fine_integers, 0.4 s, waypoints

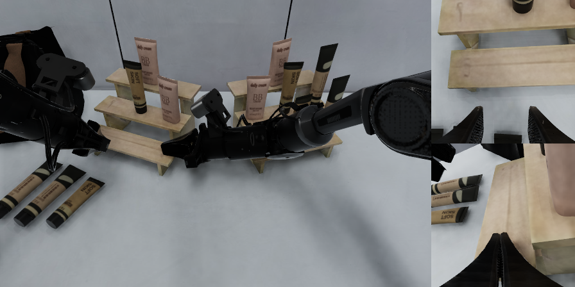R 435 68 54, 17 94 -29, 91 -26 -31, 0. L 408 192 99, 57 -17 -80, -38 -92 -7, 36. Camera 29 -13 439, 74 -2 -68, -1 -100 1
43521,6751,5416,-17091,-9985,-9579,0,40822,19229,9935,28701,-6027,9716,3616

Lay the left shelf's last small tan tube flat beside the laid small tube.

43431,6388,4157,-17465,-10075,-9420,0,43489,16566,14624,24900,-4787,15622,4028
